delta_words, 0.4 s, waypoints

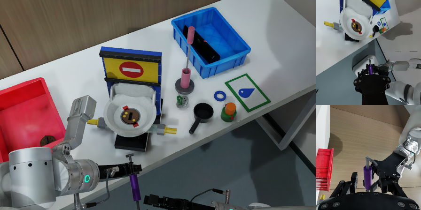R -5 687 219, -95 -30 12, 26 -93 -25, 37. L -57 651 272, 48 79 38, 86 -52 -1, 16. Camera 830, 0 83 56, 100 0 0

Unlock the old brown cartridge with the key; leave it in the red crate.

R left 1 tipaway 0 close 1 L right 1 down 2 near 1 tipaway 0 close 16
